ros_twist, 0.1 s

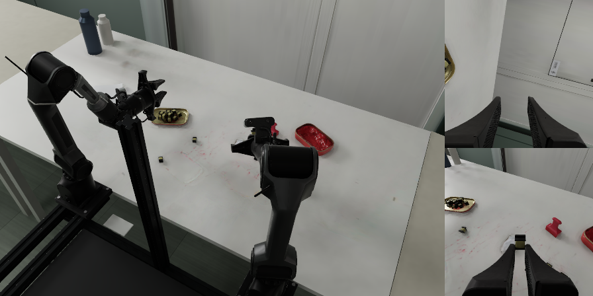R 350 -83 127, 70 55 -46, 61 -79 -2, 12. L 367 266 171, 99 -1 -17, 17 18 97, 33. Camera -400 -388 925, 60 33 -72, 49 -87 0

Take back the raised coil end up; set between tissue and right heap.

right_twist: {linear: {x: 0.041, y: -0.113, z: -0.102}, angular: {x: -0.46, y: 1.13, z: -0.82}}
right_gripper: {position: 0.006}
left_twist: {linear: {x: 0.000, y: 0.000, z: 0.000}, angular: {x: 0.00, y: 0.00, z: 0.00}}
left_gripper: {position: 0.034}
